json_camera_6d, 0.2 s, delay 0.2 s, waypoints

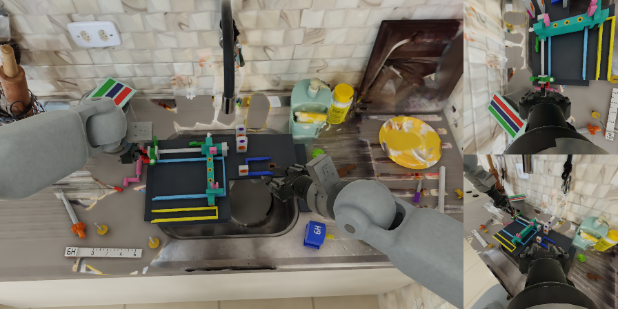R 90 45 858, -44 -17 88, 80 -53 29, 35. L -252 -6 970, 0 16 99, 5 99 -16, 16. Camera 952, 0 -48 -88
{"right": {"position": [0.090, 0.045, 0.858], "rotation": [-0.416, -0.833, -0.365, 0.797, -0.527, 0.295], "gripper": 0.035}, "left": {"position": [-0.252, -0.006, 0.970], "rotation": [0.999, -0.050, 0.009, 0.051, 0.986, -0.161], "gripper": 0.016}}

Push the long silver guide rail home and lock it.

{"right": {"position": [0.090, 0.045, 0.858], "rotation": [-0.418, -0.833, -0.364, 0.796, -0.528, 0.295], "gripper": 0.034}, "left": {"position": [-0.250, -0.005, 0.970], "rotation": [0.998, -0.056, 0.003, 0.056, 0.998, -0.017], "gripper": 0.000}}
